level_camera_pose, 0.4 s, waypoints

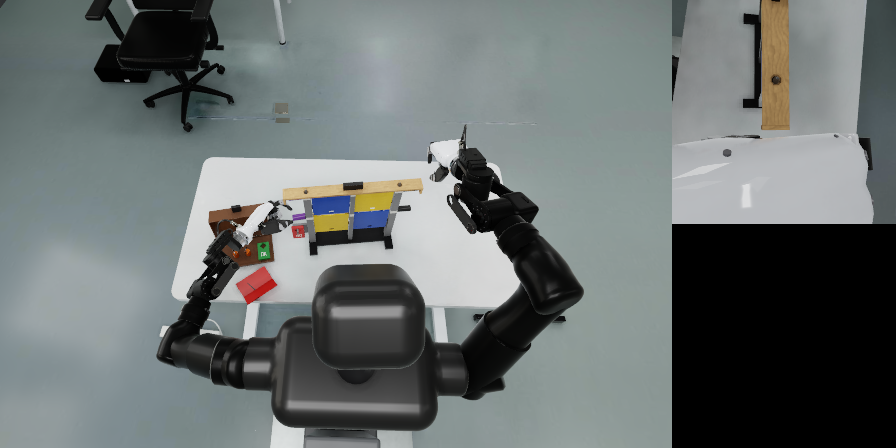R 251 798 592, -38 91 14, -8 -18 98, 35, tips -54 110 197, -55 181 186, -64 128 153, -84 130 144, -104 131 134. L -145 989 557, 98 13 12, -9 -21 97, 32, tips 39 125 192, 44 183 195, 56 130 159, 76 134 150, 96 137 141. Camera 1190, -1 88 47, 100 1 0
R563700398462591514492482598035t500500500i500500500m500500500r500500500l500500500 L464747389598513512491479597032t500500500i500500500m500500500r500500500l500500500

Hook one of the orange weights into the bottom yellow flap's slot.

R591717381457590507491488599042i500499500 L464747389598513512491479597037i500499500
